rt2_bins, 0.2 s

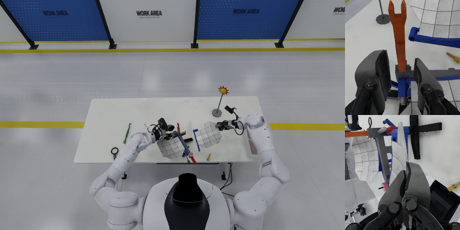R 538 -229 237, 19 82 -54, 15 -57 -81, 2. L 500 51 253, 44 -87 -21, -89 -45 -1, 29. Camera -94 26 1335, 55 3 -84, 2 -100 -3

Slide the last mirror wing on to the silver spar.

0 128 128 128 128 128 128 255 132 120 126 127 128 128 192
